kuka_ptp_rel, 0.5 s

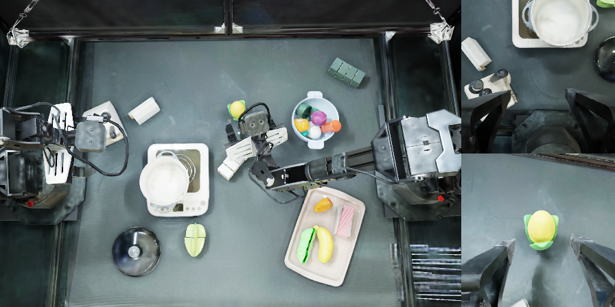R joints 3 23 27 -83 60 135, 155 -33 67, 83 31 -46, 35 -94 -1, 60. L joints 10 -48 43 -2 74 10, 34 286 209, 2 -35 -94, -100 -1 -1, 61. Camera -155 -1 994, 23 0 -97, -1 -100 0

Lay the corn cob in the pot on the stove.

R: PTP_REL {A1 -3.47, A2 3.13, A3 -1.74, A4 -3.55, A5 -2.23, A6 1.45}
R: GRIP(60.8)
